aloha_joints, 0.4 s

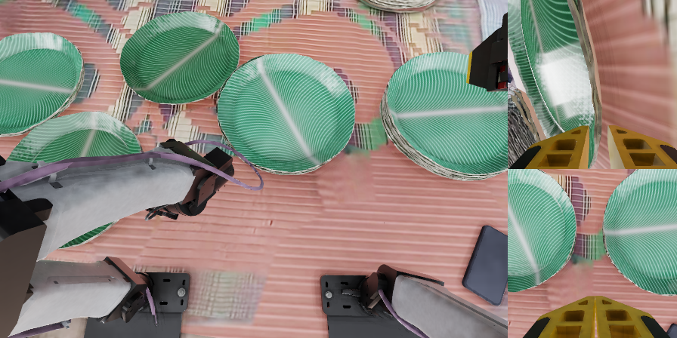R joints -12 77 98 -82 -6 -12, 279 -274 308, 48 0 -88, 1 -100 1, 0. L joints -36 93 38 -59 -47 -31, 190 242 46, 21 76 -61, -18 -59 -79, 12. Camera 57 -7 557, 35 2 -94, 1 -100 -2
[-0.625, 1.631, 0.663, -1.032, -0.827, -0.537, 0.13, -0.216, 1.349, 1.703, -1.434, -0.101, -0.208, 0.00]

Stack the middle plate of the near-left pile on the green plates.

[-0.568, 1.608, 0.634, -0.956, -0.849, -0.457, 0.13, -0.216, 1.349, 1.703, -1.434, -0.101, -0.208, 0.00]
